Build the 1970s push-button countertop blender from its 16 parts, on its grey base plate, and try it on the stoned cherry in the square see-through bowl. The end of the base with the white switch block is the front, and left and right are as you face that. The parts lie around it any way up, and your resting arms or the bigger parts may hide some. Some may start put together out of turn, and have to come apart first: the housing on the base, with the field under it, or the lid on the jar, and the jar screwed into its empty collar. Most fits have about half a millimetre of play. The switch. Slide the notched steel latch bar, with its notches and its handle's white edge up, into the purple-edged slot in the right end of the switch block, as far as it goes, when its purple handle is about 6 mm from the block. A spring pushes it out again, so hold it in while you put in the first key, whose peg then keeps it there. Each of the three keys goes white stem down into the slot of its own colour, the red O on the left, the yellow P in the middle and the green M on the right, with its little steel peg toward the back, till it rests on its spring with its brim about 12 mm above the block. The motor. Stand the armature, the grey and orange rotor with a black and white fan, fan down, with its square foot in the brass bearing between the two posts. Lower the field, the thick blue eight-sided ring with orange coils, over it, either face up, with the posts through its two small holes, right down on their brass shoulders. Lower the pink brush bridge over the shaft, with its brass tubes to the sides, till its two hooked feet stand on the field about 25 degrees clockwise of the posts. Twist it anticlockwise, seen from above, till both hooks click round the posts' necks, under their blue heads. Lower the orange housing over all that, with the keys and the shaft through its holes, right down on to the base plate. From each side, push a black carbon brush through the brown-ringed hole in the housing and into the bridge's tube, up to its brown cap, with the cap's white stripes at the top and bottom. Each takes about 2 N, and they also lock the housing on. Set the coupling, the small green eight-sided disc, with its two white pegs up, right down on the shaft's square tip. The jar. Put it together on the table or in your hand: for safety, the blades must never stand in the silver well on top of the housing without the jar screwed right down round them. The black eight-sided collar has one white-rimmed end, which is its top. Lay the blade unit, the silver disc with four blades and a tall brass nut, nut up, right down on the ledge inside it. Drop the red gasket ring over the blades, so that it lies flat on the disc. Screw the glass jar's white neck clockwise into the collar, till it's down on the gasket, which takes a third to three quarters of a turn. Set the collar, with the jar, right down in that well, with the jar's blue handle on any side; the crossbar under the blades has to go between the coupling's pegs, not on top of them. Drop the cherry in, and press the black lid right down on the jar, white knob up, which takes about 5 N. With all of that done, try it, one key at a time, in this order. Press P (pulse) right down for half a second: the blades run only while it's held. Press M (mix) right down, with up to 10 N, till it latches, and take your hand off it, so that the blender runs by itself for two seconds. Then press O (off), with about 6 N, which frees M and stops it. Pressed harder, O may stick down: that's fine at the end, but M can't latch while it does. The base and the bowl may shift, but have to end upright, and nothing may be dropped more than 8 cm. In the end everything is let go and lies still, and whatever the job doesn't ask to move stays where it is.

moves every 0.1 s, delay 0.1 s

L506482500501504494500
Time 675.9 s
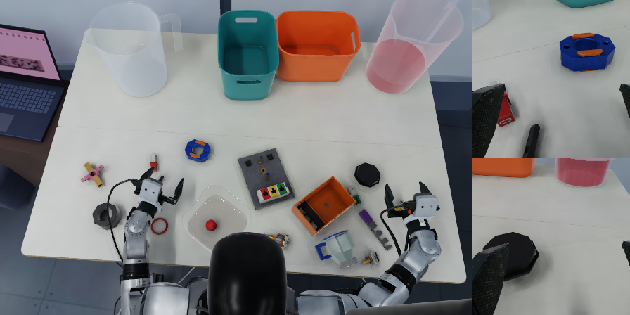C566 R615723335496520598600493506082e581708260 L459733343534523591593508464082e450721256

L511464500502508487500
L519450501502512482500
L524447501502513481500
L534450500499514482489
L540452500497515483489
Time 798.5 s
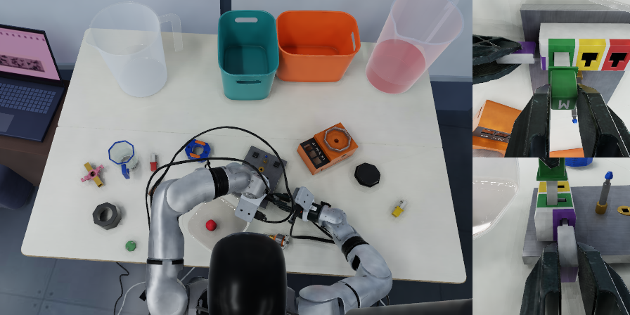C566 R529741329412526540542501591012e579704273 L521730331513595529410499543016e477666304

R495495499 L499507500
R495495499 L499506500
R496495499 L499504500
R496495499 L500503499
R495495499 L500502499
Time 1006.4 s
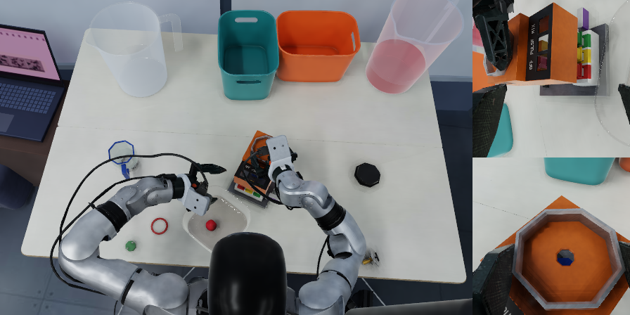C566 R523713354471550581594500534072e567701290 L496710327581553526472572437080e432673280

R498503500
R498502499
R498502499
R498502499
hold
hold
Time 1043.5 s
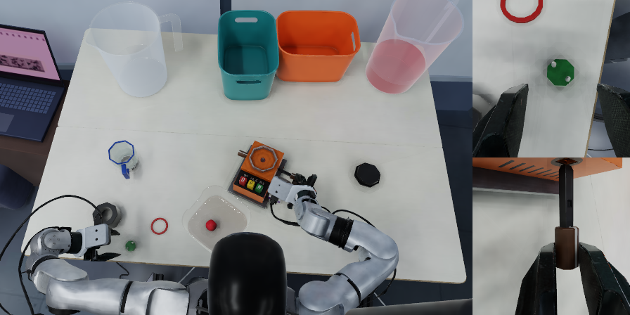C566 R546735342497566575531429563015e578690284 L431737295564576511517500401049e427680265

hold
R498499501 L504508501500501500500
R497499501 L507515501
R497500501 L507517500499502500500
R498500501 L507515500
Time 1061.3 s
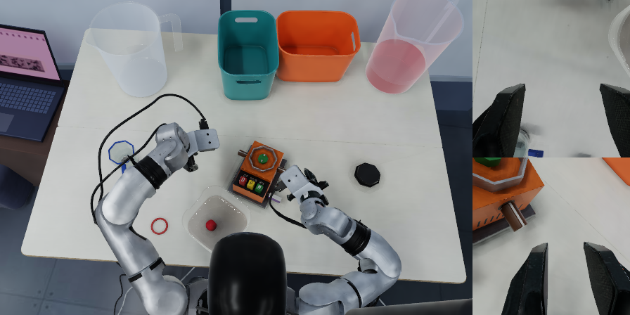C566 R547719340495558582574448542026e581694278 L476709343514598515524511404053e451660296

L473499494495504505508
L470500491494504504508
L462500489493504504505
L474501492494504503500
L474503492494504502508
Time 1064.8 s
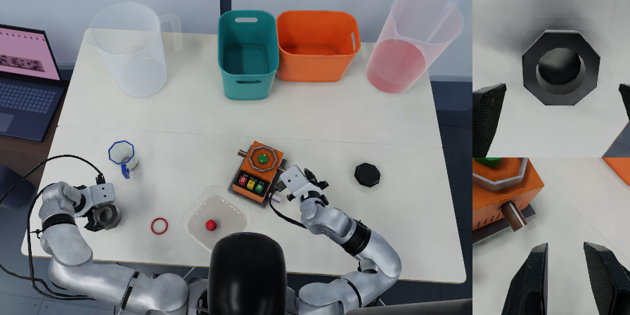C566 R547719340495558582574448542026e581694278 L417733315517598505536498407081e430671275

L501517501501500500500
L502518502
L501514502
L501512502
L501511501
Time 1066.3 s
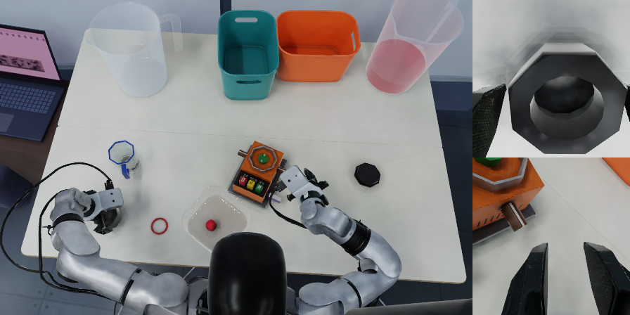C566 R547719340495558582574448542026e581694278 L418745316518598506535499406075e431676278

L499501499500500500479
L499501499500500500484
L499501499499500500484
L499501499499500500484
hold
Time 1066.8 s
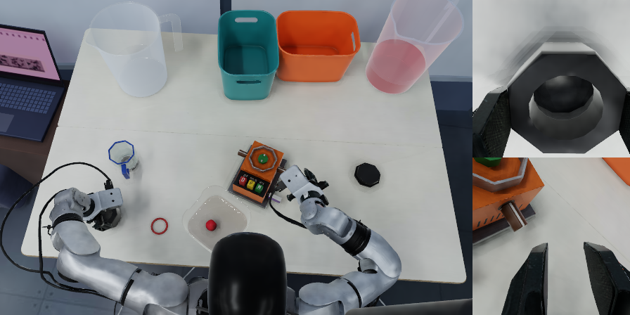C566 R547719340495558582574448542026e581694278 L418745316518598506535499406064e431676278

hold
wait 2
R494494493502496506500 L500489499
R489488486503491512500 L501477499
R485485485505488515508 L510469507500499496490
R485482489508488514508 L518469514499497493490
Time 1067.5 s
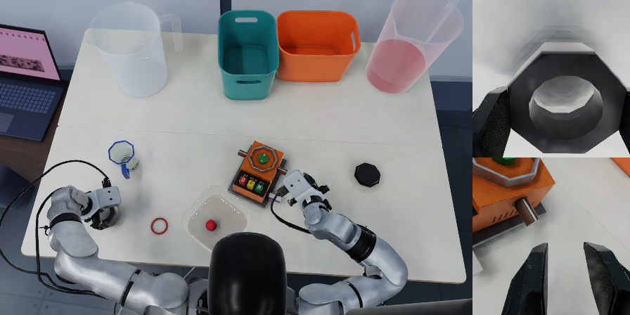C566 R545719336486558580576455546027e584693274 L418740316518598506536499407064e431674278

R487482492509490512505 L522471518500496491490
R489483493509491510508 L526471520500494490490
R489484494508492509508 L531473521499494488490
R490486494508492509500 L534472523499493487490
R491487493508491508508 L536474522499493487490
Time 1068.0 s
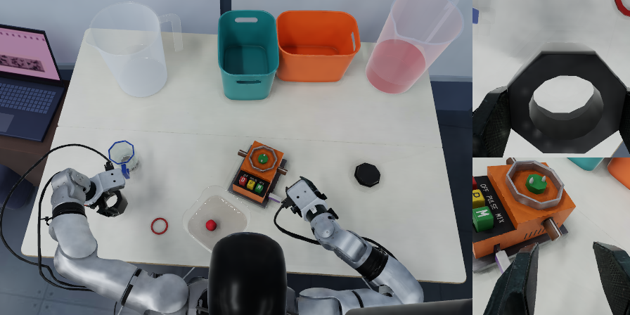C566 R540715331466548581577464553040e588691263 L427730322529596503543490410064e432670279

R492488492509491508507 L536474521499492487490
R492487492509491508500 L538476520498493487490
R491487491509490508509 L541478518497494487490
R491488490510490508508 L542478516497494487490
R492489490510490508505 L543479515496494486490
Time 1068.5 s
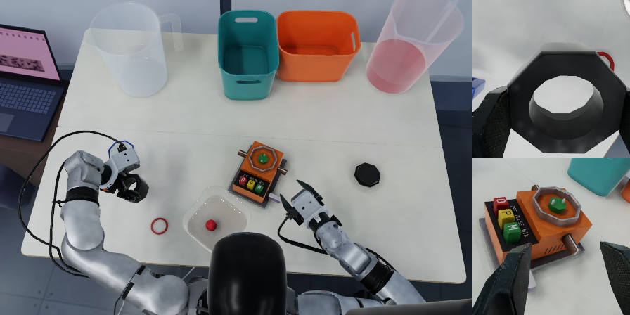C566 R537713326449534579574470561054e589691254 L444721329546589501552475418064e436669285

R491490489510489508509 L545480512496495486490
R491492488510488508508 L546480511495495486490
R492494488509489508505 L543480509496495486490
R492496486509489508509e497509490 L545482507495496486490
R491498484508488508508e496510491 L546482504495496486490
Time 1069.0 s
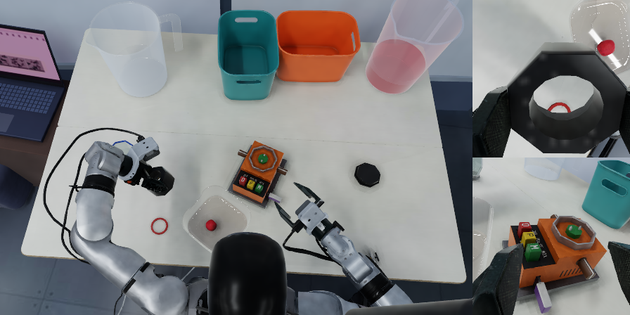C566 R533709322435517574569471567064e587694249 L459717331559580497554458427064e439668289

R492500484507489507505 L544483503495497486490
R491501484508489508509 L545483500495498486490
R490503482508488508508 L546483499494498485490
R491503484507489507500 L542485497495499486490
R489503482508488507500 L541486495494500485490
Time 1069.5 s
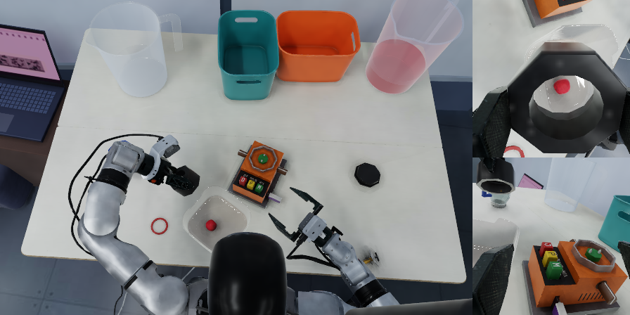C566 R530709316423499564561470573076e585701246 L476714330573568492549440437064e442668292

R488504480509487508500 L544485492493501483490
R489504483507489507500 L537485493495501485490
R488505482508489507500 L537484490495501484490
R485505479509487509500 L540484487494502482490
R488504483507490507500 L533485490496503486490
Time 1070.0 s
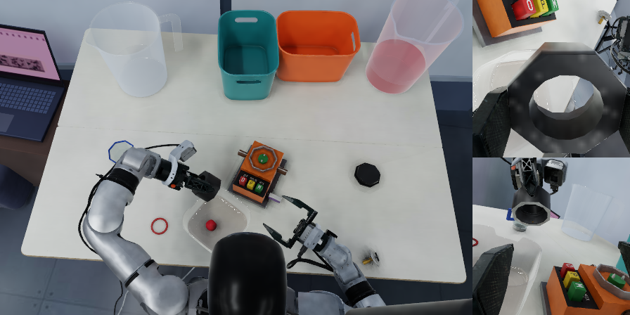C566 R525709310415479548552466578077e580709247 L491713325586549486537422450064e443672294

R485504484506490506500 L532483489496504484490e500515502
R481503484507489507500 L532484487495504482490e500520502
R484502488505492506500 L534483483495505479490
R491503491502495502500 L533478484497506479490
R495503493 L523481490500505485490
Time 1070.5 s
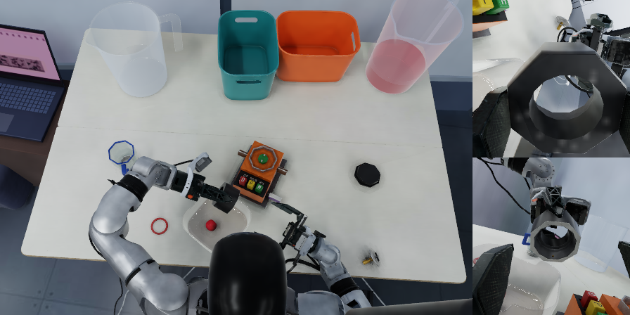C566 R520709306412469537547462580077e575715249 L502712318593529478519410460064e443680294

R496502495 L519483490500505486490e502516500
R497501496 L517485489500505485490e501519499
R496501496 L516487487500505486490
R497500497 L512484493503504489490
R498500497 L511485493503504490490
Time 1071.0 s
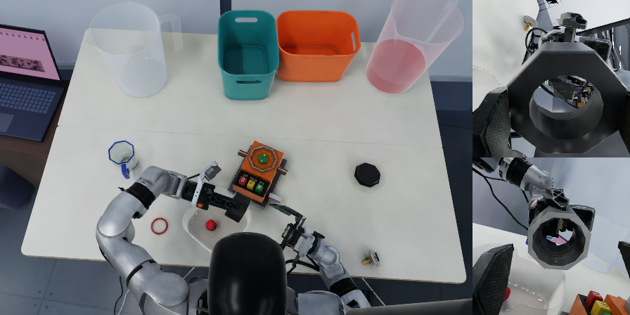C566 R519710305412469535545462581077e575716249 L509711312595511472501406467064e443688294

R499500498 L510486493502504490490
L510486493502504490490e504514499
L510486493502504490490e504516499
L508487494503504491490
L507487496504503492490
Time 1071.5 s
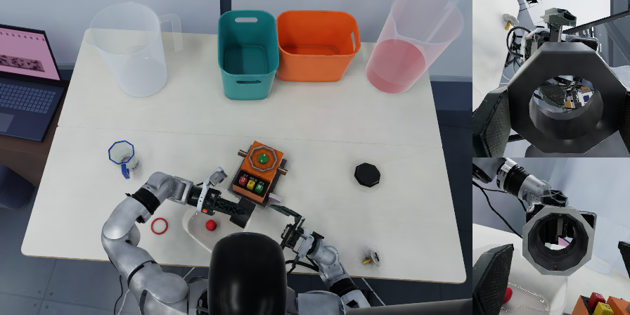C566 R519710305412469535545462581077e575716249 L512711309595501469491405470064e444693293

L506487496503503493490
L505488498504502495490
L503488499504502496490
L503488499504502496490
L503488499504502496490e502503500
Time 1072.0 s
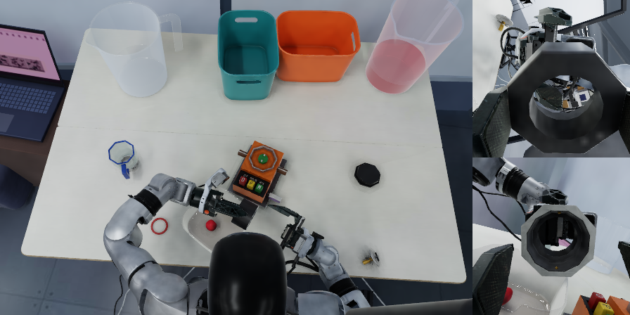C566 R519710305412469535545462581077e574716249 L512711308595497467487405471064e445694293

L503488499504502496490
L502491499503502498490
L501495500
L500497500
hold
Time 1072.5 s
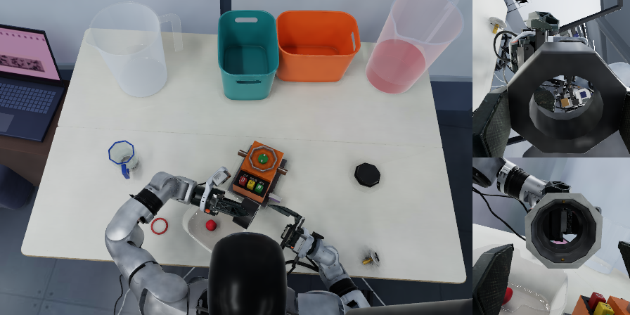C566 R519710305412469535545462581077e574716249 L513708308594496466484407468064e445695293

hold
hold
hold
hold
R493498503500500501500
R488496505
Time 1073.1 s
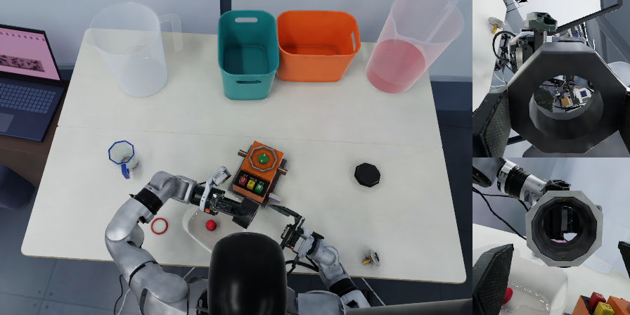C566 R518710305412468535545462581077e574716249 L513708308594496465484407468064e445695293

R485495506499500501500
R489496504
R491497504
R492497504
R491497504
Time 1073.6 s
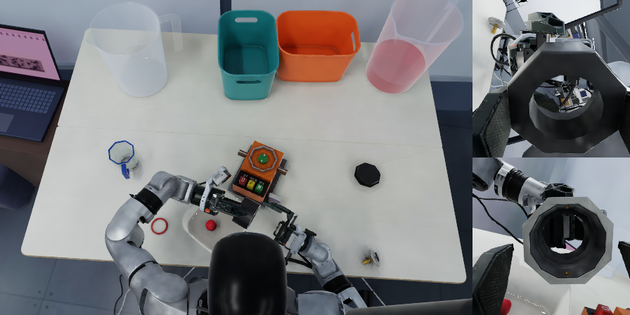C566 R513708307412468535545464581077e572718251 L513708308594496465484407468064e445695293

R493497503
R493497503
R493496504
R495497503
R497498502
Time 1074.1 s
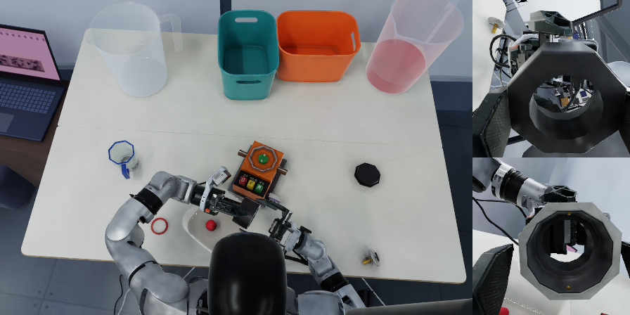C566 R511707308412468535545464581077e572718252 L513708308594496465484407468064e445695293

hold
R499499501500500501471
R499498501501500501471
R499499501501500501483
R499499500501500500485
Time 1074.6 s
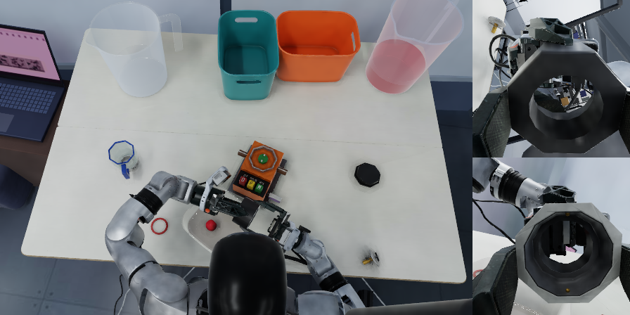C566 R510707308412467535546464581064e571719252 L513708308594496465484407468064e445695293

R500499500500500500485
R500499500500500500485
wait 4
L501500500499500500514
L501500500499500500511
L500501500500500500508
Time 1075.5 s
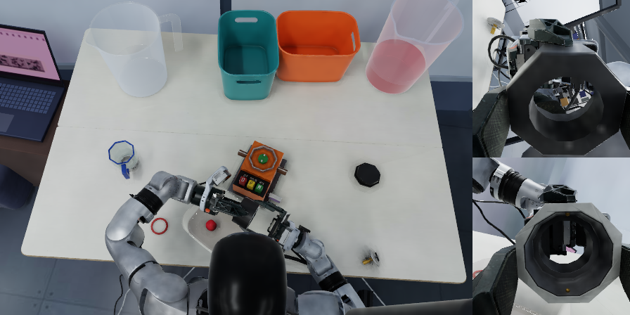C566 R510707308412467535546464581064e571719252 L513707308594495465483407468070e445695293

L499502500
L499502500
hold
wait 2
L490501503
L480501506
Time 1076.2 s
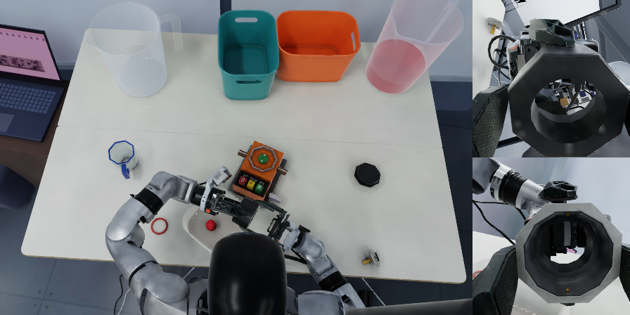C566 R510707308412467535546464581064e571719253 L513707308594495465483407468074e445695293

L474504510504497502500
L474504511508495503500
R508502505495500495490 L480504510514493503500
R516504509489501489490 L486505509518491504500
R522504514484502487490 L489503508521491504500
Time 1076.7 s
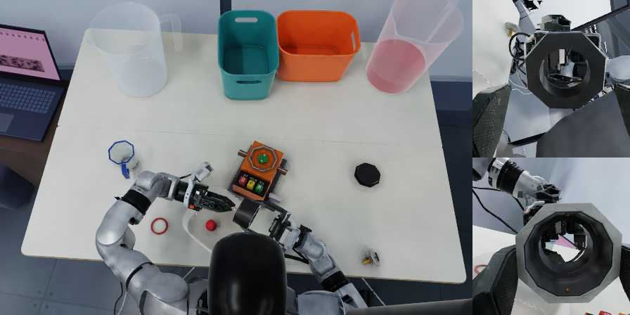C566 R512708309410473535543463582064e573717253 L503709313596501472489410458074e441692290

R523503517483503488490 L489502509523491504500
R523505520483504488490 L485503510523491504500
R523506520483504488490 L483504510523492503500
R523506521484505488490 L478504510524492504500
R523506521484505488490 L475505509524492504500
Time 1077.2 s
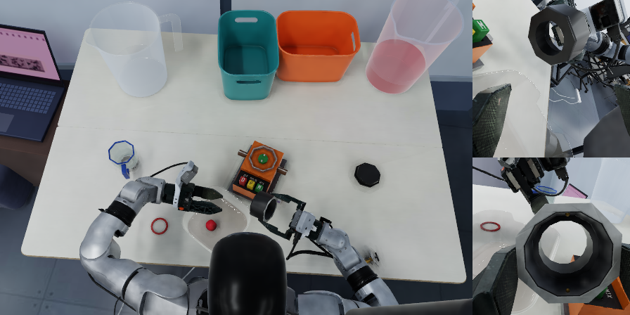C566 R522713315409504542540476589064e584704254 L496712316598513487501427432074e435691283

R523507522484506488490 L470505508524493505500e490500479
R523507522484507488490 L467506507524494506500
R523508521484509488490 L462507507523494508500
R522508520485509489490 L459508506522494509500
R517505515489507492490 L469507504516495507500
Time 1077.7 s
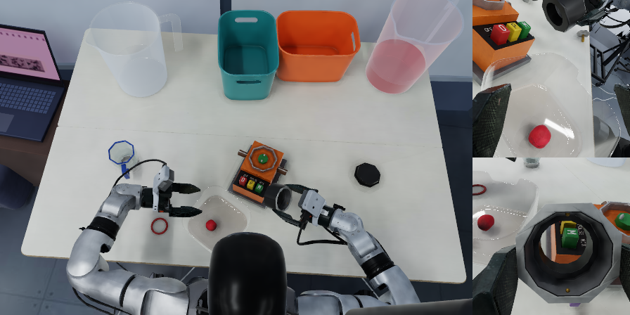C566 R531718322416532544543490590064e587694259 L482717319598522503513453413074e430690274

R516506513489507493490 L469508501515496508500
R517507512489507491490 L466511499514497510500
R516505512490507491490 L465512498513497511500
R517507511490507491490 L465513496512498512500
R517508511489508491490 L464516493511498514500
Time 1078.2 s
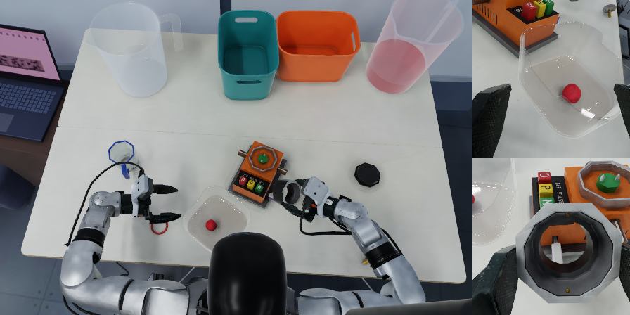C566 R537722326425550544549498587064e588690263 L468722318594531512521473406074e428689269

R517507510490507491490 L466516492510498514500
R517507508490507490490 L468518489508500515500
R518508508490508489490 L468520486507500517500
R517507507491508490490 L470520487505500516500
R518508506491508489490 L474523485504501517500
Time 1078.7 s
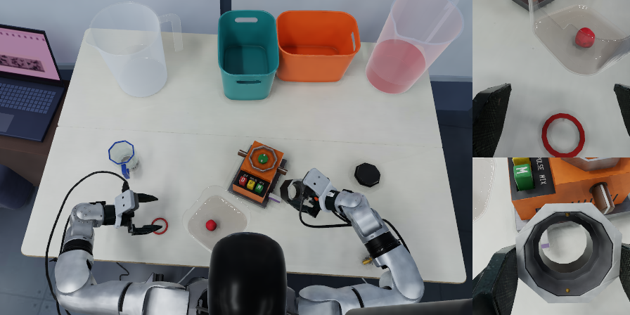C566 R544726329438568539557504582064e587688269 L454731312585549517524491403074e427689265

R519509506491508487490 L476527484503501518500
R517507506493507489490 L480526483501501516500
R521510506492508486490 L487515490500501510500
R522512505491509484490 L492507496500500505500
R524514504490510481490 L494503498499499503500
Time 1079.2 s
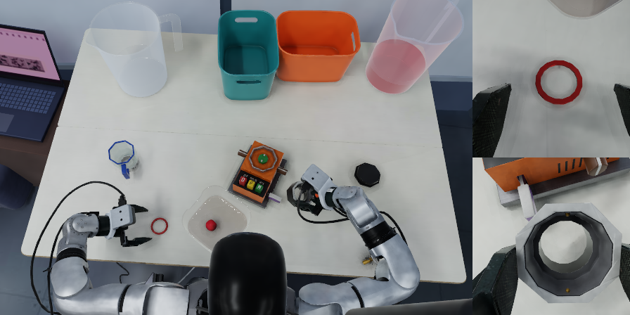C566 R548731329451581532563507578064e585687273 L448738308577561517523499403074e427688263

R526517501490511481490 L495502498
R521510502494509486490 L496502498
R516509503497507490490 L496502498
R513507505499505493490 L497502498
R511507506500504493490 L498502498
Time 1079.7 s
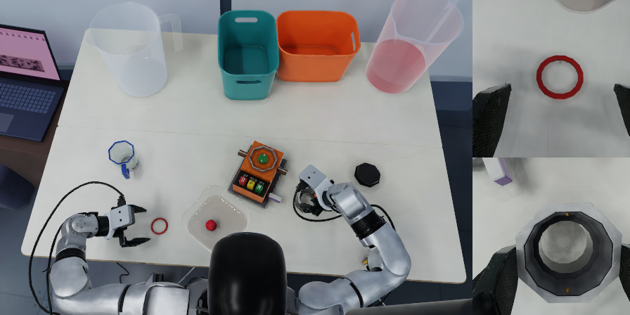C566 R554739326471593522570505571064e582688279 L447738308576563518523499403074e427688263

R510503507501504495490
R507501507502503497490
R506501508503502498490
R505503508503502498490
R504503508503502498490
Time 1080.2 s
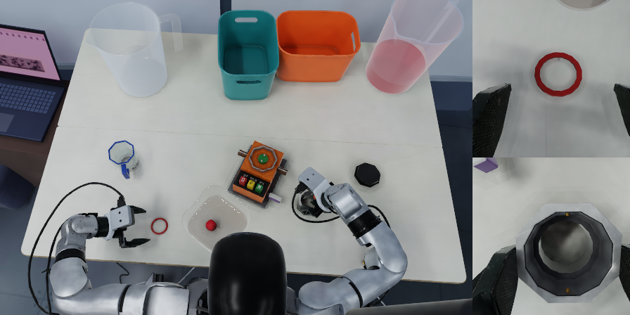C566 R555742326475595521572504570064e582689280 L447739308575563518524499403074e427688263

R505502508503502499490
R505501507503501499490
R504500506
R505500504
R505500504
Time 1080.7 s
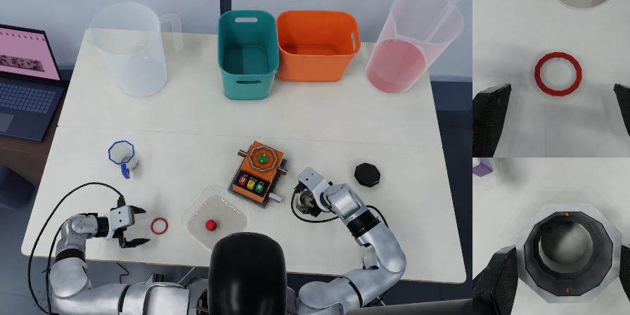C566 R555743327475594523571502570064e581690280 L447739308575563518524499403074e427688263

R505500504
R505500503
R505500503
R505500504
R505500504501502498490
R505500504
R505500503
R505500503
R505500504
R503500502500501499490
R500500500500500500490
R500500500500500500514
R500500501500501500510
R501499502500501500506
R502496504
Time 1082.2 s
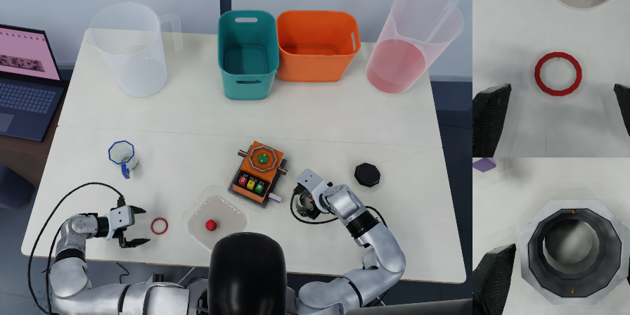C566 R555744326474594521571503571073e581691280 L447739308575563518524499403074e427688263

R503495505
R503495505
R503496505
R503497504
R504485501
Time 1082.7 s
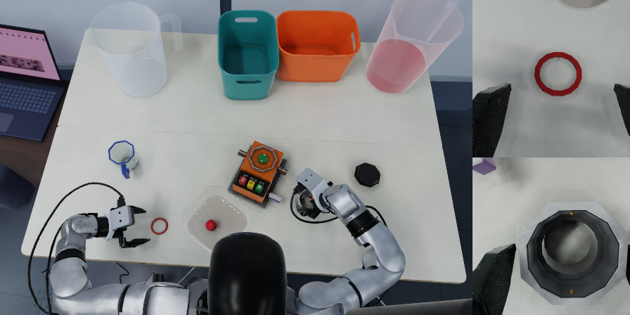C566 R555744327474594521571504570073e582690280 L447739308575563518524499403074e427688263

R506473498
R506469491502500498500
R503473483502500499500
R504486479504502497500
R509496478506504495500
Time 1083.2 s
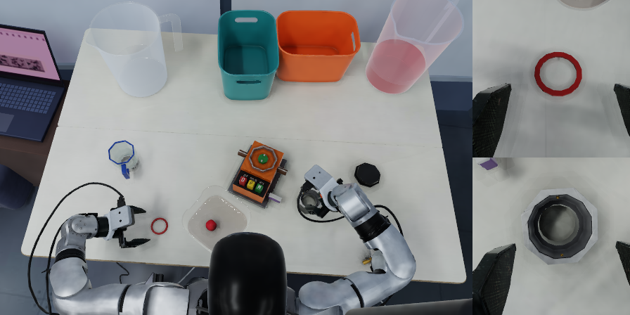C566 R559733325480594527573496569073e584685276 L447739308575563518524499403074e427688263

R508502481508506495488
R509500487510508495488e509493476
R509500491510509497488e508489479
R507502492509510499493
R504506493507510501492
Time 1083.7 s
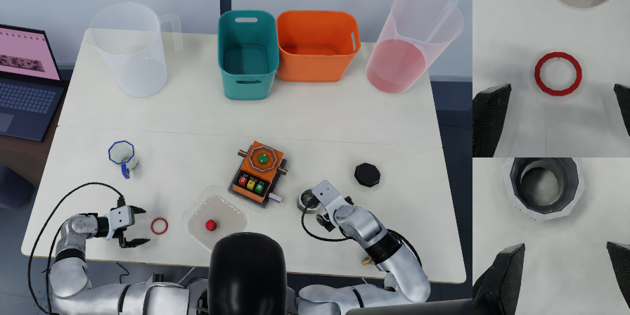C566 R566735317495591541580479556057e588684266 L447739308575563518524499403074e427688263

R505501497509511500495
R507501497509512501493
R507502496509513501495
R507500497511515502493
R507501497512516502495
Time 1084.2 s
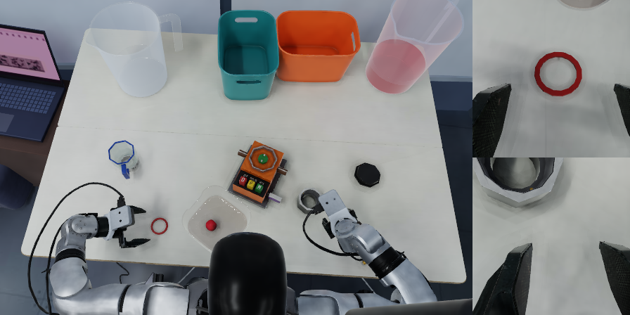C566 R571736316506586551587470539048e589683259 L447739308575563518524499403074e427688263

R508500496513518502492
R508499497515519502494
R508500493514519503493
R509500493514520503495
R511498493515520501493
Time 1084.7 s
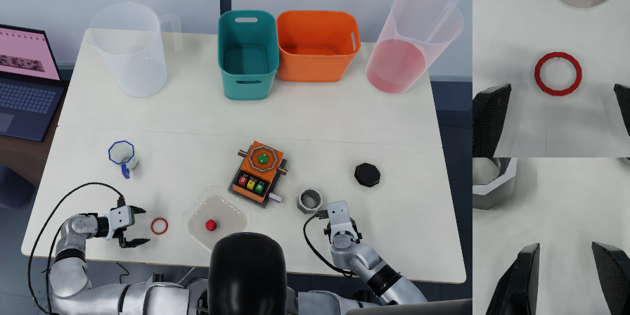C566 R575737313521575563594467507037e589687251 L447739308575563518524499403074e427688263

R510499492514520501495
R510501488513519501494
R508502486513519502500
R508502483512519502493
R506501483512519502495
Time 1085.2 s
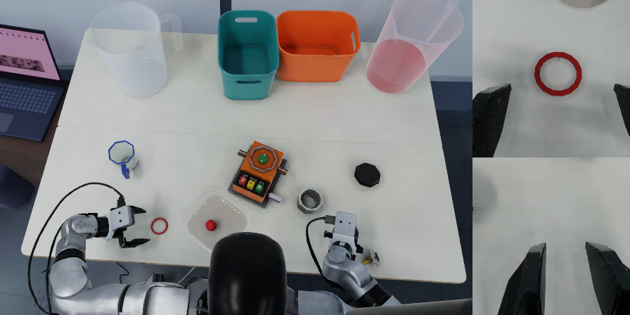C566 R580737309541561568591471471028e586697243 L447739308575563518524499403074e427688263

R505501481512519503495
R504501480512519503500
R504501477511519504500
R503501476511519504500
R501501474511519504500
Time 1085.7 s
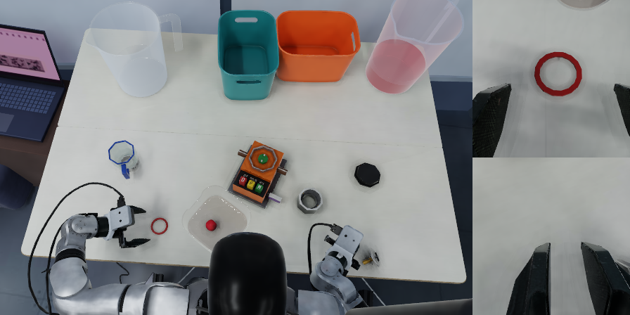C566 R583737301561550562577485438022e577707234 L447739308575563518524499403074e427688263

R500500473511519505500
R500501472510518505500
R499501474508516505500e473507477
R498501478507513504500e474506480
R499502482505509503500
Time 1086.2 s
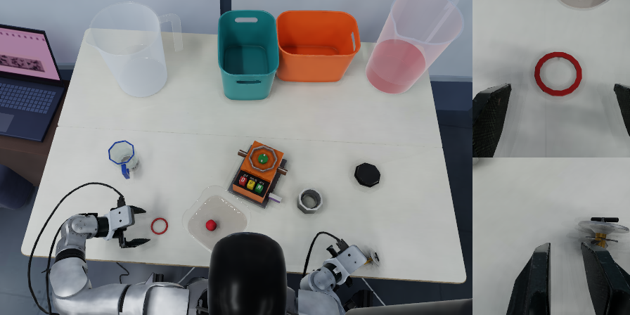C566 R584738292573546551558499419022e568711227 L447739308575563518524499403074e427688263

R500501487504507503500
R499504487502506503500
R499505488501505503500e484500489
R499505487501505503500e483500488
R499505487501505503500
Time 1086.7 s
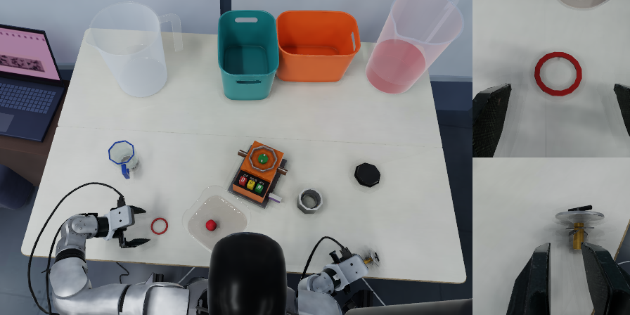C566 R585738287577545545548506413022e562712223 L447739308575563518524499403074e427688263

R499504489501504502500
R498503492500502502500
R497502494
R496502495
R495503495
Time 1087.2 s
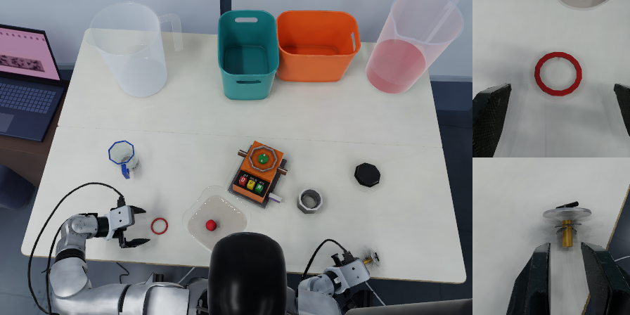C566 R586739285579544543544508411022e559713221 L447739308575563518524499403074e427688263

R495502496
R495502496
R496501497
R497501498
R498500499
hold
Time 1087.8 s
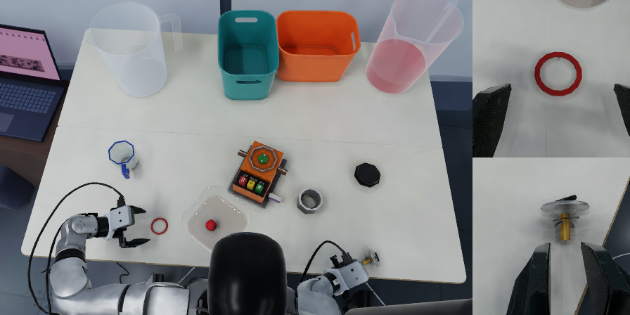C566 R585740284578546543545508411022e558712221 L447739308575563518524499403074e427688263

hold
hold
hold
R506507502 L505507502500502500500
R511512504499500501500 L509513504500503500500
R513514505 L509514505500503500500
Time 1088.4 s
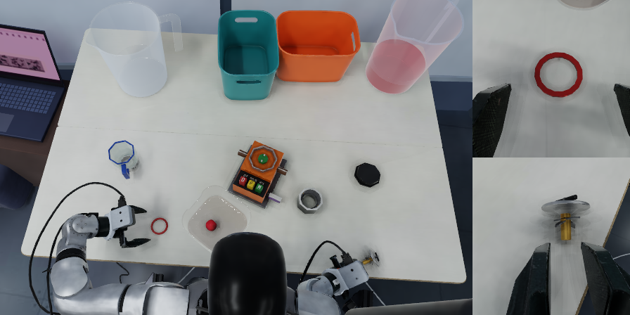C566 R587740285578545543545507411022e558712221 L449740309576563517522499402074e427689263

R511514505499501503500 L507514502
R509513504 L506512502
R508511504 L507510501
R506508502 L505506501500501500500
R505507502 L506505501
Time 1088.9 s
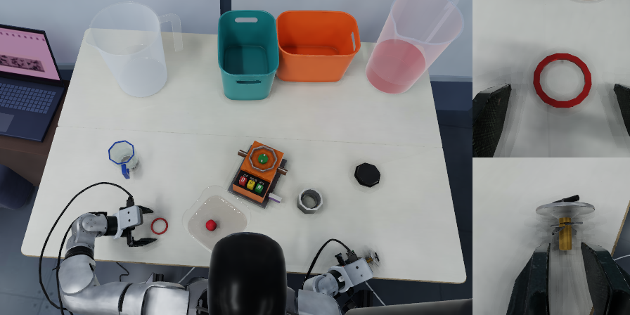C566 R590744286578546542544507411022e559714223 L451745309576564515521499402074e428693265

R505507503 L507506502
R505507503 L506506502
R505507503 L506506502
R505507503 L506505502
R504506502 L505504501
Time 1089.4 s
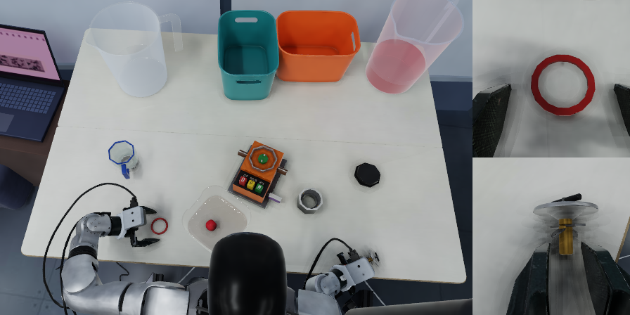C566 R592746287578546542544507411022e560714224 L452747310576564515520499402074e429694265

R503504501 L504502501
R502503500500500502478 L503502500500501499460
R502502501500500502478 L503502500500501499460
R501502500500500502490 L503502499500501500470
R501502500499501502491 L503502499499500500486
